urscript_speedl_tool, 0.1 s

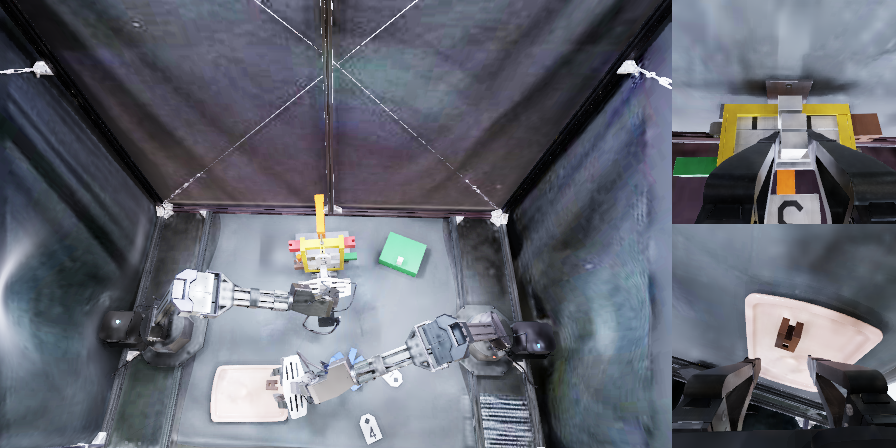R -168 1174 99, -56 82 11, 17 24 -96, 45. L -37 1160 416, -3 78 63, -100 0 -6, 18. Camera 1236, 0 89 45, 100 0 0

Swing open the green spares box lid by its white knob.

speedl(in_tool([0.013, 0.016, -0.038, 0.37, -0.24, -1.19]), a=5) # right
rq_move(59) # right
speedl(in_tool([0.000, 0.000, 0.000, 0.00, 0.00, 0.00]), a=5) # left
rq_move(219) # left
